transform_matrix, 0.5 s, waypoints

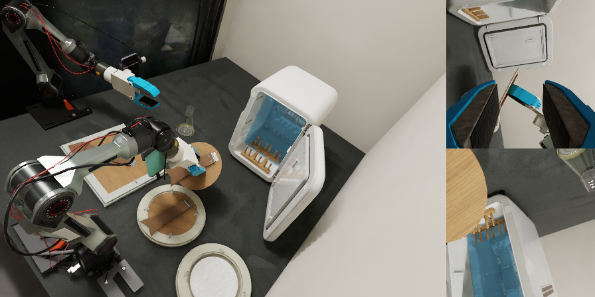R 344 -251 181, 66 14 -74, 4 97 23, 37. L 303 46 229, 55 -84 0, -13 -8 99, 44. Camera -44 -707 863, 52 50 -69, 83 -50 27
right matrix: -0.751 0.043 0.659 0.344 0.181 0.973 0.143 -0.251 -0.635 0.226 -0.739 0.181; gripper: 0.037
left matrix: 0.828 -0.125 0.546 0.303 0.540 -0.081 -0.838 0.046 0.149 0.989 0.000 0.229; gripper: 0.044

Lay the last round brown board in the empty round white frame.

right matrix: -0.791 0.008 0.612 0.329 0.044 0.998 0.044 -0.313 -0.611 0.062 -0.790 0.158; gripper: 0.020
left matrix: 0.840 0.070 0.538 0.292 0.537 0.034 -0.843 0.051 -0.077 0.997 -0.009 0.226; gripper: 0.045
